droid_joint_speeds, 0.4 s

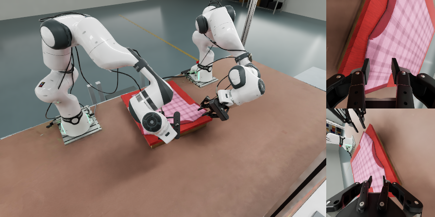R joints 45 19 -19 -118 49 111 -55, 385 -152 154, -47 47 -74, 61 -44 -66, 39. L joints -53 39 29 -91 -50 89 57, 416 94 155, -61 -32 -72, -67 -29 69, 39. Camera 962 -546 878, -63 43 -65, 56 83 0

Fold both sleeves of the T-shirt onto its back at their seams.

[0.20, -0.48, 0.05, -0.56, -0.22, 0.67, 0.83, 0.48, -0.36, -0.43, 0.17, -0.58, 0.18, 0.51, -0.67, 0.48]
